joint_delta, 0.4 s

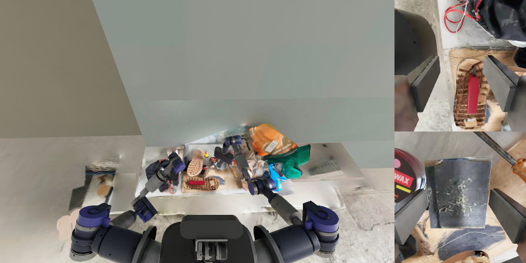R joints 148 -91 -84 -37 -4 94 47, 620 -183 66, 1 0 -100, -56 -83 0, 64. L joints 50 96 -58 -90 -21 124 -146, 430 167 170, 0 0 -100, 100 -1 0, 44. Camera -108 40 1339, 65 -1 -76, -1 -100 1

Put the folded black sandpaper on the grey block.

R502500501538499468507459 L500500500500500500500498
